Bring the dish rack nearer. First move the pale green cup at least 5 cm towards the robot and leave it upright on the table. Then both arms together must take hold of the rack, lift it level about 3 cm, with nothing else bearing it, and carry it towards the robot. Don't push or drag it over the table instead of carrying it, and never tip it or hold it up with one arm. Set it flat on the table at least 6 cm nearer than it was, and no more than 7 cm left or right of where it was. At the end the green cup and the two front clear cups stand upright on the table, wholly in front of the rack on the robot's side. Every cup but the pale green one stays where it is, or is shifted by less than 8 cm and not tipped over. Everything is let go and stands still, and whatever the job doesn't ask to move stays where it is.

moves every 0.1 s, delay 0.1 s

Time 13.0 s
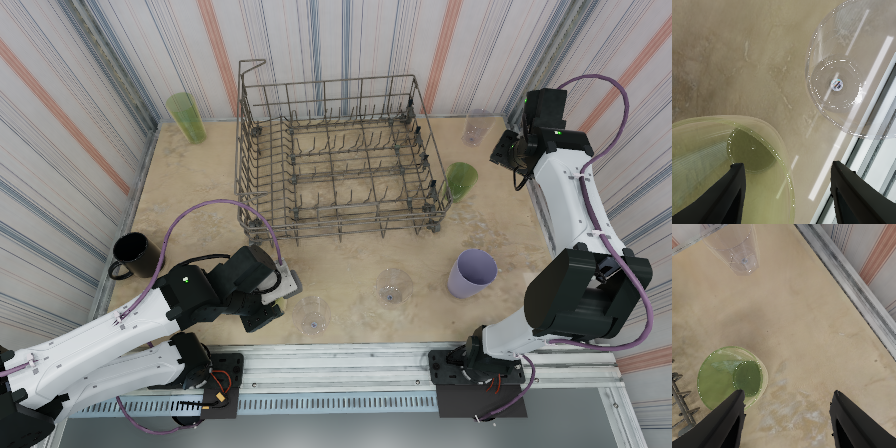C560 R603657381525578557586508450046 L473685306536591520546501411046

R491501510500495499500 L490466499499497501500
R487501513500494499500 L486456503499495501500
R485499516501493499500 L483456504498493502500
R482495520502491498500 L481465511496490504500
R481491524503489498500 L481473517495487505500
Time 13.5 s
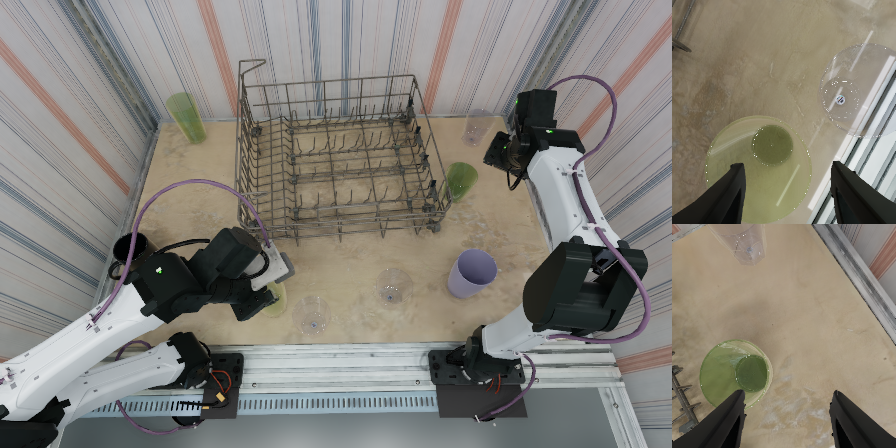C560 R600660383523580555588507453046 L471670310538589526553502415046

R481489525504489498500 L483481519495487505500
R480489526505489498500 L486483521495486504500
R479490526504488498500 L486480523496485503500
R480490526504489499500 L488478523497485502500
R478490527504488499500 L488477525497484501500
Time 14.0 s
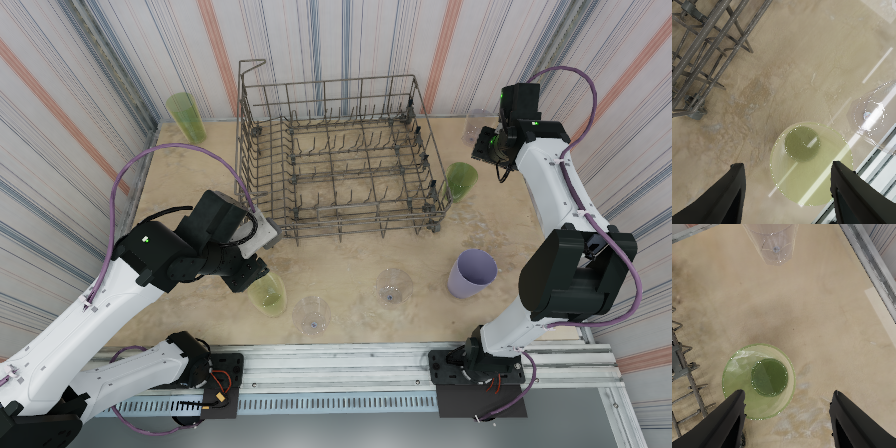C560 R594661389519580557593505463046 L466661321532589531568502427046

R477491527504487499500 L486480527496482502500
R478490525504488498500 L486483524496482502500
R477491526505488498500 L486483527496480502500
R476491527505487498500 L485483529496478502500
R479490525505489499500 L485486526497480502500
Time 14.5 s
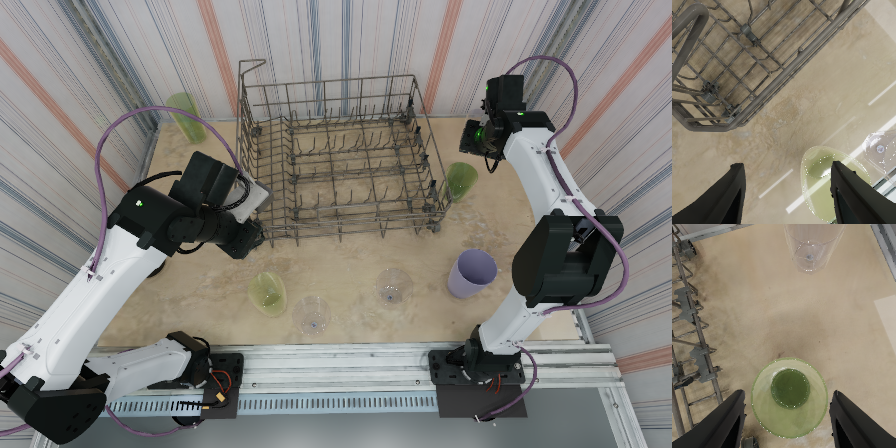C560 R587662396513580558597503474046 L464653333527589537580500440046

R478490527504488499500 L484487528497479502500
R476491528504487499500 L482488529497477502500
R478491524504488499500 L484489527497480502500
R475495522502487499500 L484491529497478502500
R474495524502487499500 L483492530497476502500
